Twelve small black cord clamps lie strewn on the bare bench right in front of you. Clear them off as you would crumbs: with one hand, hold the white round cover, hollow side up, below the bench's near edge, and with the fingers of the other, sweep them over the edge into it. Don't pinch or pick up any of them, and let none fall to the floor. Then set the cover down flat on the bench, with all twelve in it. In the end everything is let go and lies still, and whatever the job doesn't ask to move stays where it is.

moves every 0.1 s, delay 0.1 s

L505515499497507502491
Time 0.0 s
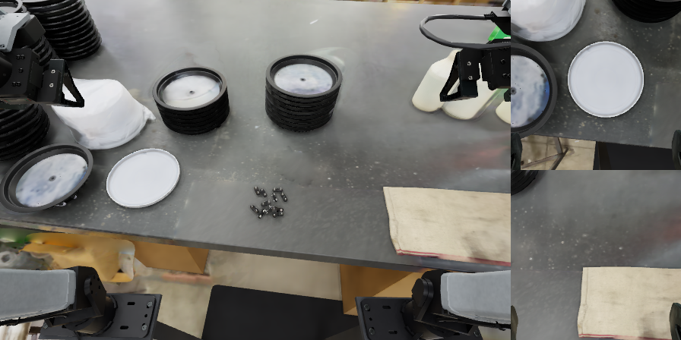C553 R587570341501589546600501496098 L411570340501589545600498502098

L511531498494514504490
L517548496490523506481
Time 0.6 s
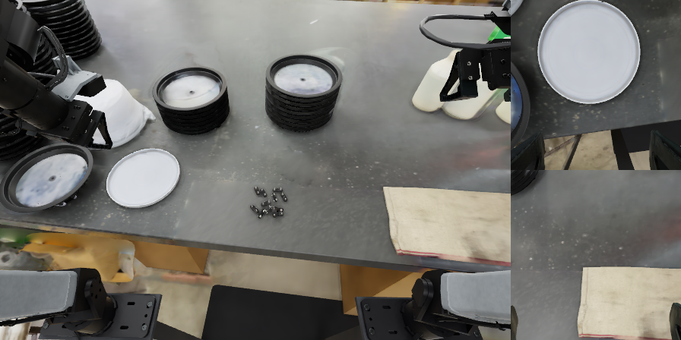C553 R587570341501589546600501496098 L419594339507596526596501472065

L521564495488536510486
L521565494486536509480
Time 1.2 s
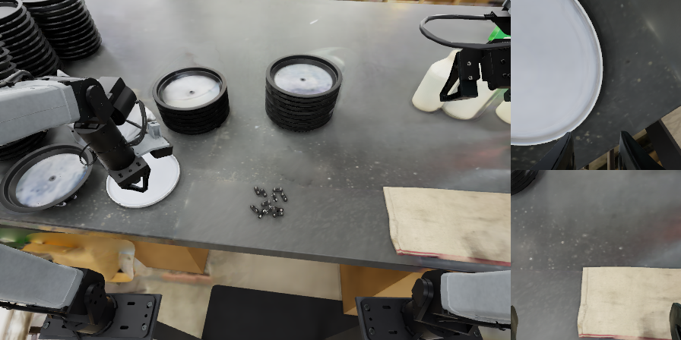C553 R587570341501589546600501496098 L431627337502600501568499427028

L503511499498511503500
L500501502501505501500
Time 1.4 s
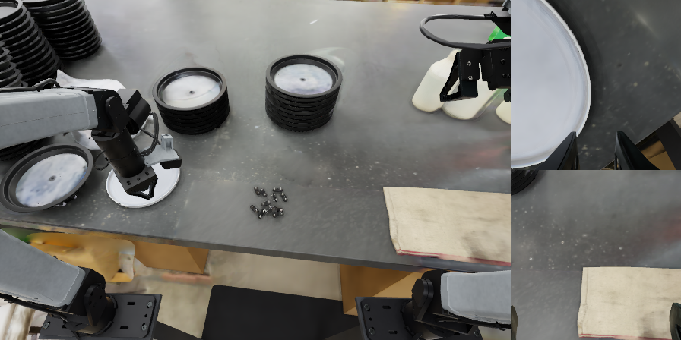C553 R587570341501589546600501496098 L432632336499600496561498421026

L501500503501503500500
L501500503
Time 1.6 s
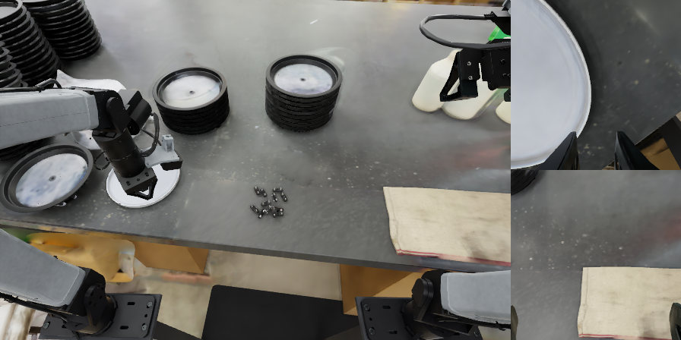C553 R587570341501589546600501496098 L432632336499600496560498420026

L501500502
L501500502
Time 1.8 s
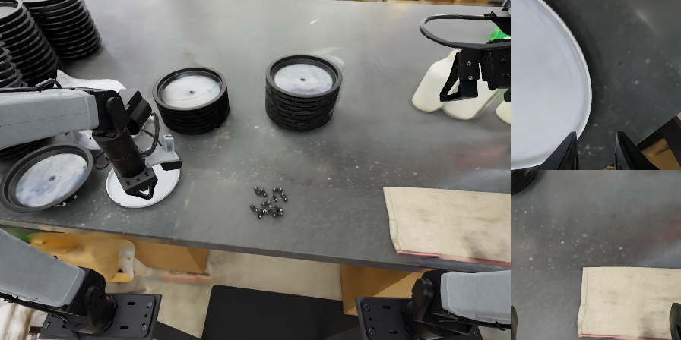C553 R587570341501589546600501496098 L432632337499600497559498419026

hold
hold
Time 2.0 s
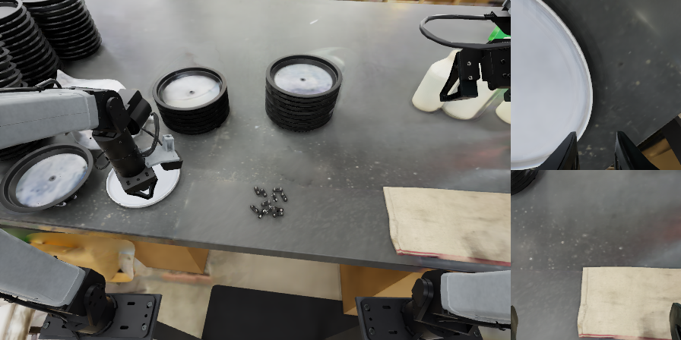C553 R587570341501589546600501496098 L432632337499600497559498419026

L504510505
L506518508
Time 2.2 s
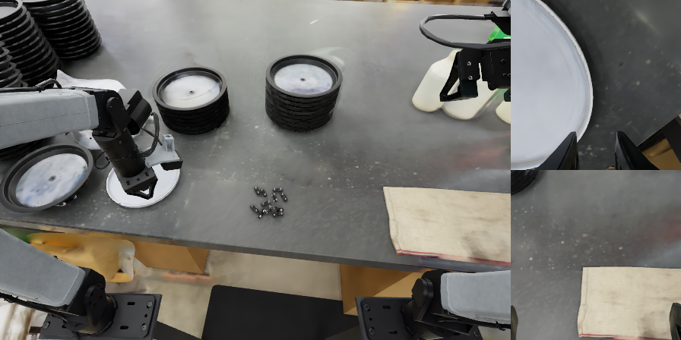C553 R587570341501589546600501496098 L432632337499600498558499419026

L505517504
L502517498
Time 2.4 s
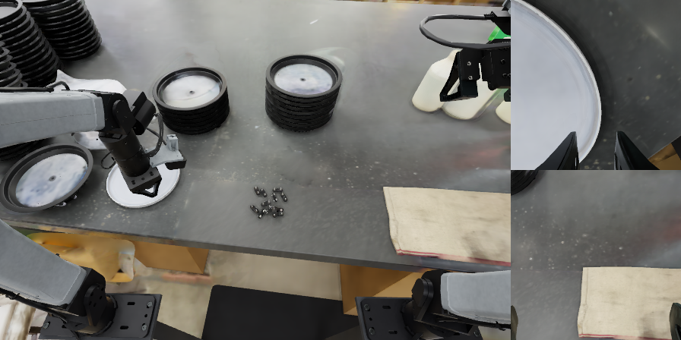C553 R587570341501589546600501496098 L434635339499600499557500418026

L500515498
L500516497
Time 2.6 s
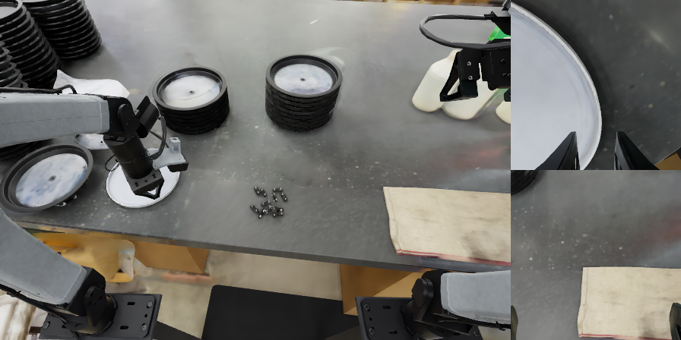C553 R587570341501589546600501496098 L434637340499600499557500418026

L500514496
L500511497
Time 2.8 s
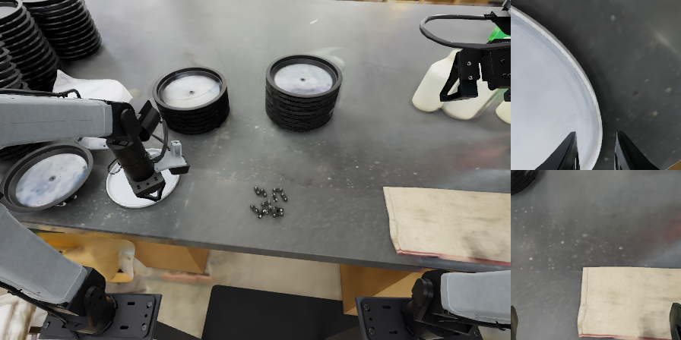C553 R587570341501589546600501496098 L434640340499600498557499418026

L500509497
L500509497
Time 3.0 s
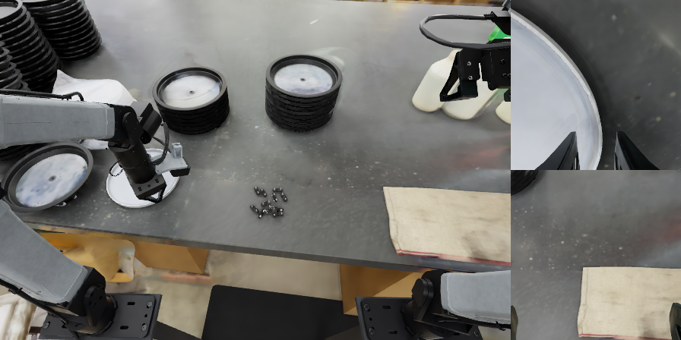C553 R587570341501589546600501496098 L434642340499600498557499418026

L500510496
L500510496
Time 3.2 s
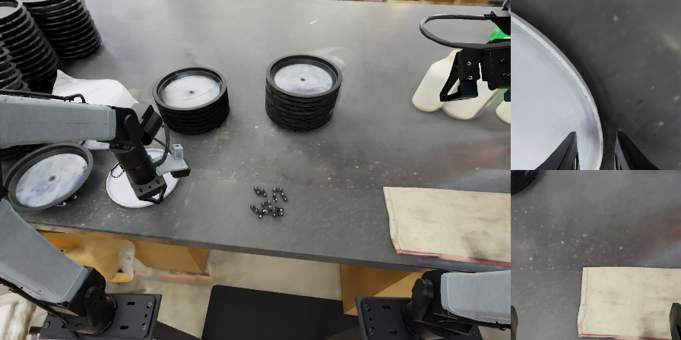C553 R587570341501589546600501496098 L434643340499600498557499418026

L500507496
L500503497
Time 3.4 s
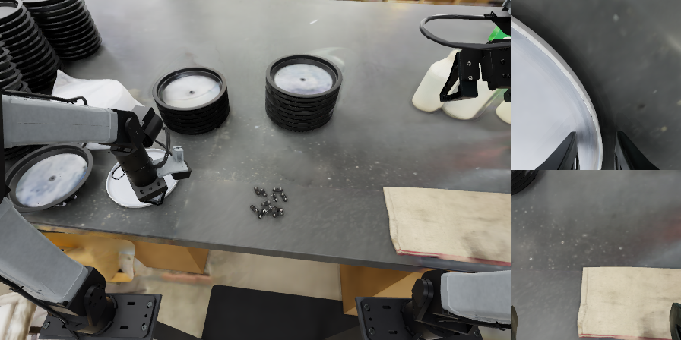C553 R587570341501589546600501496098 L434644340499600498557499418026

L500502498
L500501498
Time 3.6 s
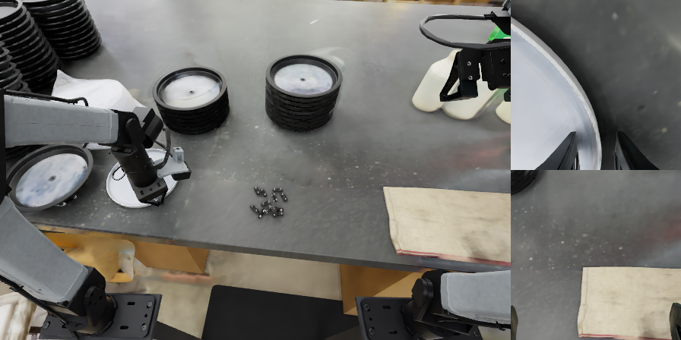C553 R587570341501589546600501496098 L434645339499600498557499418026

L500501498
L500501498
L500501498
L500501498
hold
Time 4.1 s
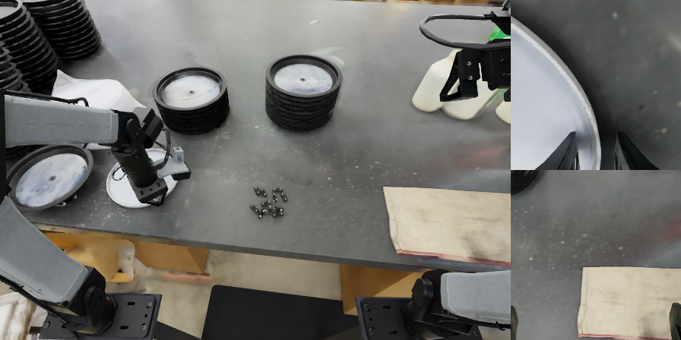C553 R587570341501589546600501496098 L434645339499600498558499418026

hold
hold
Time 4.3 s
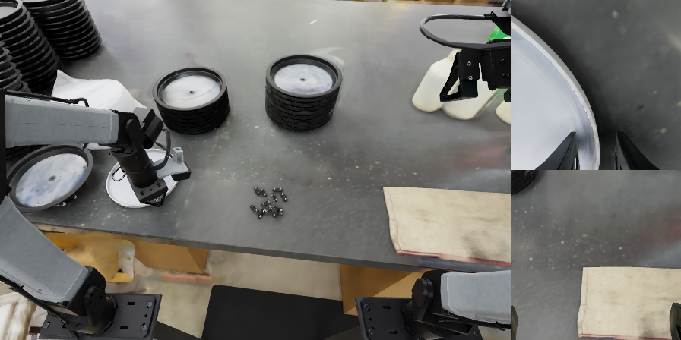C553 R587570341501589546600501496098 L434645339499600498558499419026

L500500500500500500474
L500500500500500500474
